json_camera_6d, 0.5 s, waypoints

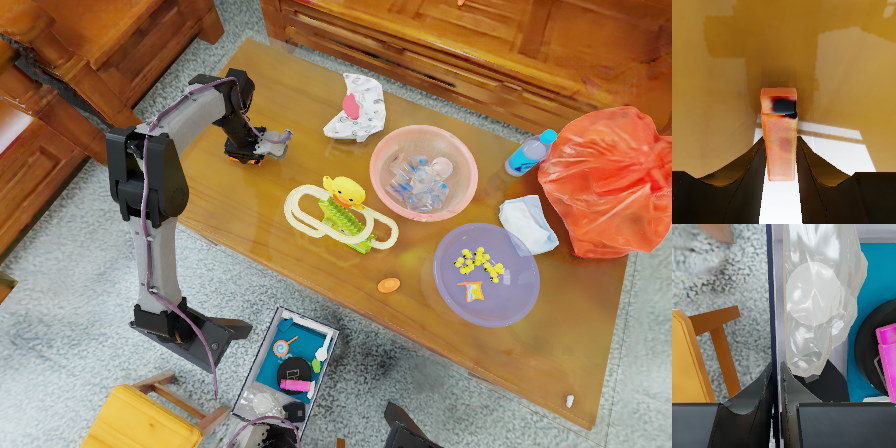R -155 504 767, -59 2 81, 38 -87 30, 4. L -246 -183 857, 16 37 92, -23 92 -33, 21. Camera 986, 0 -32 -95
{"right": {"position": [-0.155, 0.504, 0.767], "rotation": [-0.713, -0.488, -0.504, 0.385, -0.873, 0.300], "gripper": 0.004}, "left": {"position": [-0.246, -0.183, 0.857], "rotation": [0.961, 0.155, -0.230, -0.226, 0.917, -0.328], "gripper": 0.021}}

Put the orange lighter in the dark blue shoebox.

{"right": {"position": [-0.155, 0.504, 0.767], "rotation": [-0.713, -0.487, -0.504, 0.384, -0.873, 0.300], "gripper": 0.000}, "left": {"position": [-0.234, -0.119, 0.750], "rotation": [0.953, 0.127, -0.276, -0.224, 0.908, -0.355], "gripper": 0.000}}
